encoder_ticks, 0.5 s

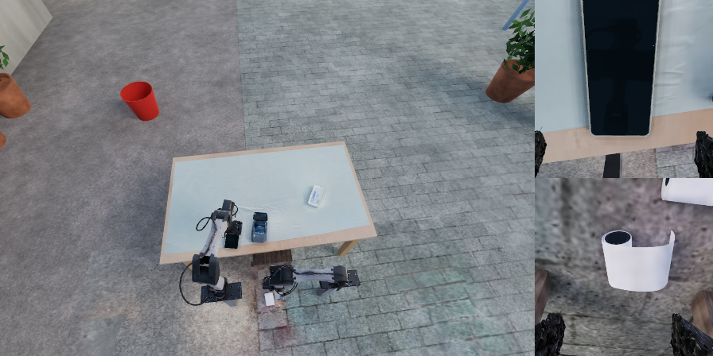R joints 83 188 90 13 14 -108, 86 8 104, 26 5 -96, -17 99 0, 67. L joints -14 89 72 -67 0 -5, 283 244 636, 10 -2 -99, -16 -99 0, 93. Camera -199 92 1910, 53 -5 -85, -10 -99 0
2988,4191,3077,2195,2205,820,67,1893,3056,2863,1287,2044,1994,93

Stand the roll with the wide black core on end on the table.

2980,4191,3086,2164,2170,792,66,1893,3056,2863,1287,2044,1994,94
